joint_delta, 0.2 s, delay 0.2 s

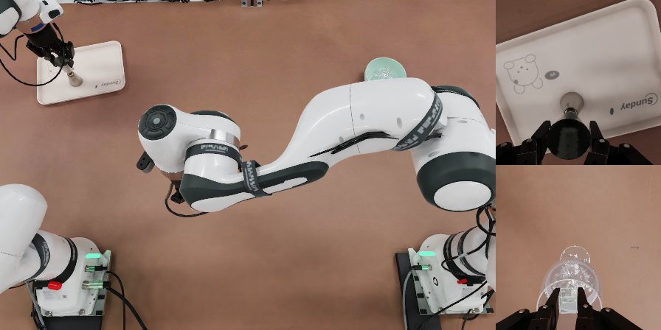R joints 54 41 30 -79 -20 114 21, 171 170 173, -1 -2 -100, 91 -41 -1, 22. L joints -113 -62 106 -103 66 108 -23, 626 632 113, -1 2 -100, -7 -100 -2, 48. Camera -101 17 1040, 36 1 -93, -1 -100 -1

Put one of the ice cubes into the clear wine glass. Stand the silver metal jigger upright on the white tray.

R497491497484498520511513 L492487502514498501497530
